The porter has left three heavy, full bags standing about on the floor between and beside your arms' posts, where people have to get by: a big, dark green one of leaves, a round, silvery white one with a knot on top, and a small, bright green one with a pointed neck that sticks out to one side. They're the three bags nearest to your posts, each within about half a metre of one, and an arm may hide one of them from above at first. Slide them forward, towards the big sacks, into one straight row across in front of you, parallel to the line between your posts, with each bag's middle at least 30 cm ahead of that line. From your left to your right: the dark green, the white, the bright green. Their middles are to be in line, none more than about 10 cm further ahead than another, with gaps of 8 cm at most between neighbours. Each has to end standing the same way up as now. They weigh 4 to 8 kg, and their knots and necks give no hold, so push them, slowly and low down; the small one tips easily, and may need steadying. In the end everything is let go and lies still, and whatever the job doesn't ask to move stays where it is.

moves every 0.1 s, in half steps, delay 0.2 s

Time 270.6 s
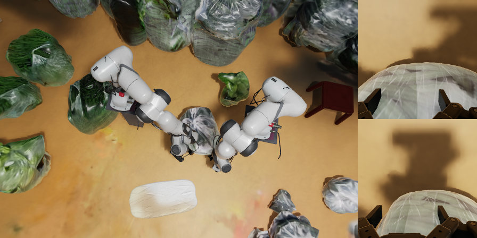C571 R577951326496589546405511472088e578780315 L520943335527593523428504569089e462783362

R438500569516522512500e481510527 L537502600515492495500
R439522500507530510500e483530532 L537502600515492495500
R439530473502532508500e484538536 L537502600515492495500
R445528479502522506500e485534532 L537502600515492495500
R465524488498512501500 L537502600515492495500
R482518495 L537502600515492495500
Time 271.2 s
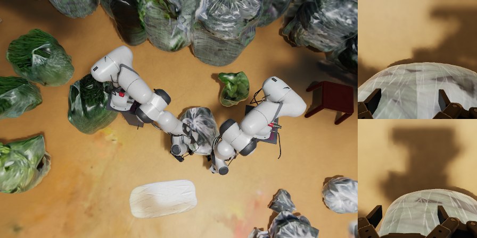C571 R572953323499588548401506485088e577782316 L520943335527593523428504569089e462783362

R491512499 L537502600515492495500
R494508500 L537502600515492495500
R494508500 L537502600515492495500
R494506502 L537502600515492495500
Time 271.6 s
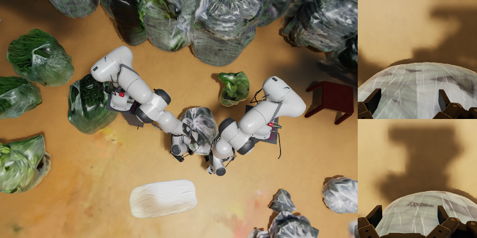C571 R570954322499588548401506487088e576784318 L520943335527593523428504569089e462783362

R496504501 L537502600515492495500
R496504501 L537502600515492495500
L537502600515492495500
L537502600515492495500
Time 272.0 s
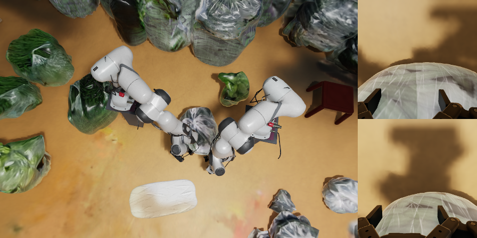C571 R570955322500588548401507487088e576785319 L520943335527593523428504569089e462783362

R491484547509502503500e496488501 L537502600515492495500
R478450632527508506500e485464505 L537502600515492495500
R471430678536510510500e481452506 L537502600515492495500
R473430678536510510500e481452506 L537502600515492495500
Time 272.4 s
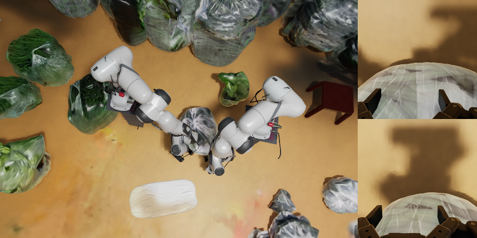C571 R570955322500588548401508487088e576785319 L520943335527593523428504569089e463783362

R472432676536510510500 L537502600515492495500
R468432669535512510500 L533504594515492495500
R463432658533512511500 L528504585513492496500
R458432649531510513500 L525504580511492496500
R457432647531510513500 L523504576511492496500
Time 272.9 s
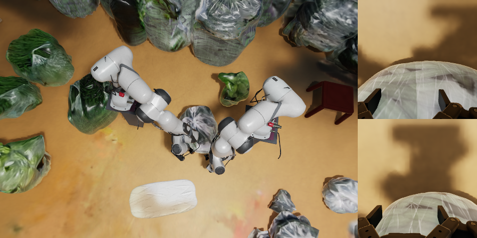C571 R572955326502587549401509487088e576785319 L522943338528593525428503569088e463783362

R457434645531510513500 L523504576511492496500
R457434645531510513500 L523504576511492496500
R457434645531510513500 L523504576511492496500
R457434645531510513500 L534498611511494496500e515492514
R457434645531510513500 L547482680510496497500e530470522
R457434645531510513500 L552472718508494498500e538458528
R456434643531510513500 L551472714512490498500e535460527
R455434631529510512500 L548474699518484497500
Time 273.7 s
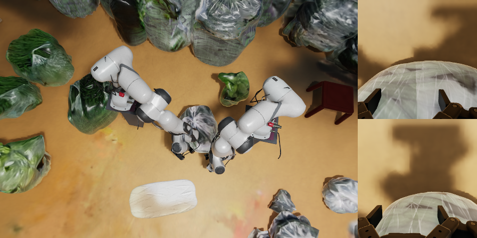C571 R572955328502586550401510487088e576785320 L522943340528594519431506572089e464782363

R455436618527510513500 L550474690520486496500e527470519
R455436618527510513500 L549474688520484496500
R457436612527508513500 L550476677524482495500
R457438597523508514500 L549478661524482495500
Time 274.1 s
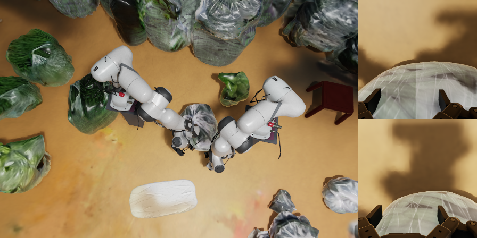C571 R572955332503585552401510489088e575785320 L522942345527595517431507572089e465781364

R455438585521506514500 L549480646523484493500e517482514
R454438583521506514500 L549480646523484493500
R456438582521506514500 L548480644523484493500
R456438582521506514500 L548480644523486493500
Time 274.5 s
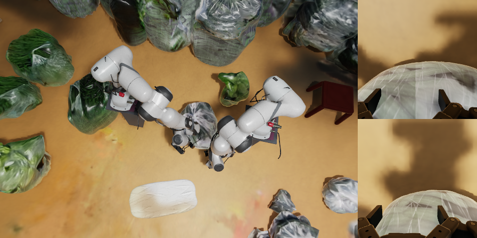C571 R572954334503585553401510489088e574784321 L522942347527595518431506572089e466780364

R456440581521506514500 L548480642523486493500
R456440581521506514500 L548480642523486493500
R456440581521506514500 L548480642521486494500
R459440619521506514500e489456497 L548480642521486494500
R466436690521506514500e486456502 L548480642521486494500
R471430726521506514500e485456505 L547482640521484494500
R471430720524506516500e485458505 L547482634521486494500
R467428711528508516500e486458502 L545484626521486494500e514490512
